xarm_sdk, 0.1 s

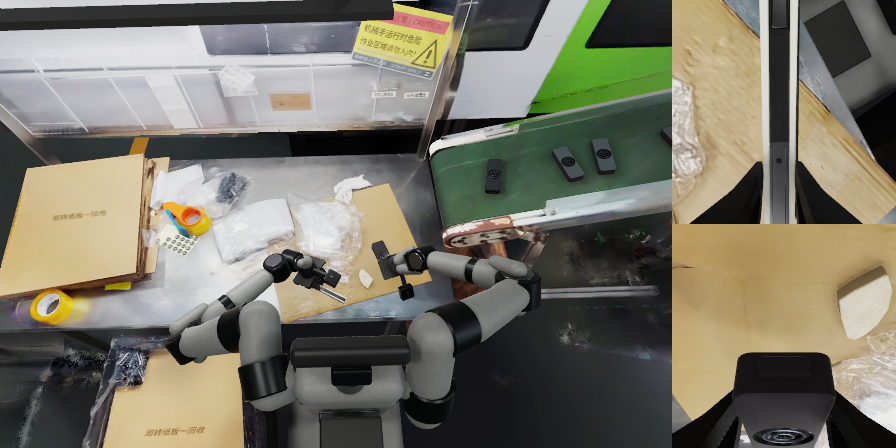R 403 -154 112, 37 14 -92, -33 94 1, 43. L 337 79 118, -18 -29 -94, -87 49 2, 17. Camera -130 16 1290, 51 0 -86, -2 -100 -1
right.set_servo_cartesian([402.5, -154.3, 112.4, 179.6, 22.9, -160.6])
right.set_gripper_position(410)
left.set_servo_cartesian([337.2, 78.6, 117.6, 179.1, -20.0, -118.8])
left.set_gripper_position(162)

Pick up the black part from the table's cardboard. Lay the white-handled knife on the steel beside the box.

right.set_servo_cartesian([399.3, -138.3, 123.1, 179.7, 23.0, -157.6])
right.set_gripper_position(0)
left.set_servo_cartesian([339.6, 109.6, 117.1, 179.5, -19.9, -118.7])
left.set_gripper_position(0)
